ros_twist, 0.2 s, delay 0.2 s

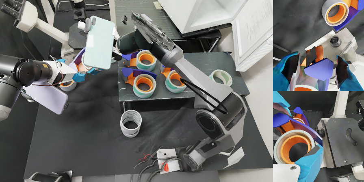R 413 72 228, 43 61 -67, 90 -27 34, 93. L 392 157 193, 56 -12 -82, 56 79 27, 56. Camera -3 5 714, 45 -14 -88, -18 -98 7

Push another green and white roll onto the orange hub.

right_twist: {linear: {x: -0.012, y: 0.002, z: 0.006}, angular: {x: 0.00, y: 0.00, z: 0.00}}
right_gripper: {position: 0.103}
left_twist: {linear: {x: 0.000, y: 0.000, z: -0.001}, angular: {x: 0.00, y: 0.00, z: 0.00}}
left_gripper: {position: 0.024}
